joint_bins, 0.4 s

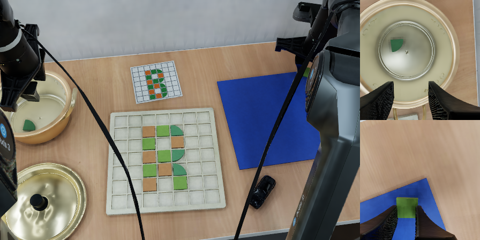R joints -26 130 -106 0 67 -2, 432 -340 38, 7 -3 -100, -35 -94 0, 24. L joints 7 109 -88 0 68 -71, 396 220 116, 12 2 -99, 98 -18 12, 42. Camera -31 -5 655, 51 -6 -86, -11 -99 0

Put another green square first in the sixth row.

140 102 173 126 116 136 45 128 128 128 128 128 128 109
